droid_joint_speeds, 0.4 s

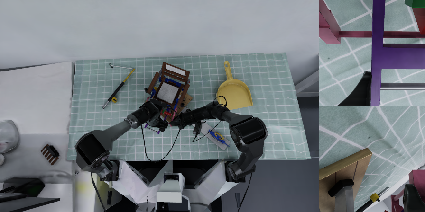R joints 22 106 -43 82 53 84, 222 -16 76, -10 81 -57, -74 33 59, 14. L joints -46 98 -64 -1 60 -22, 211 77 94, -2 1 -100, -42 -91 0, 79. Camera 0 -11 1062, 30 6 -95, 1 -100 -6

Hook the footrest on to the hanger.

[0.00, 0.00, 0.00, 0.00, 0.00, 0.00, 1.00, -0.09, -0.14, 0.36, 0.16, -0.51, -0.19, 0.61]
